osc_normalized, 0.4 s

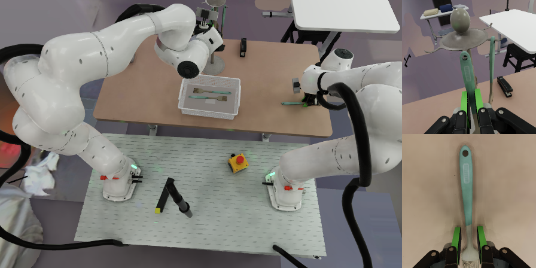R 382 -519 14, 0 -1 -100, 100 5 0, 28. L 522 -1 329, 93 -18 -31, -19 -98 0, 12. Camera -258 -5 980, 40 2 -91, 6 -100 0

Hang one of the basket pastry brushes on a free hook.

[0.000, 0.000, 0.000, 0.000, 0.000, 0.000, 0.45, 0.000, 0.000, 0.000, 0.000, -0.002, 0.001, 0.94]
